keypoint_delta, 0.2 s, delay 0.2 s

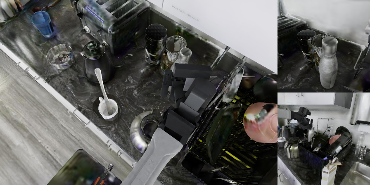R 140 569 309, 7 38 92, 100 2 -8, 74. Camera 782, 1 90 44, 100 -1 0

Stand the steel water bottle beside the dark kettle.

R515496504503497501503496500
